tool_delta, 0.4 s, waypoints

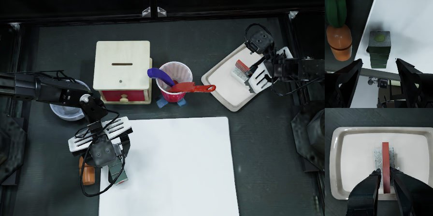R 248 807 417, -39 82 42, 74 1 67, 9. L -132 805 163, 19 85 -49, 92 2 40, 60. Camera 866, 0 94 35, 100 0 0

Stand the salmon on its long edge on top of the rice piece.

R492501510501499497491 L501500530500500500501
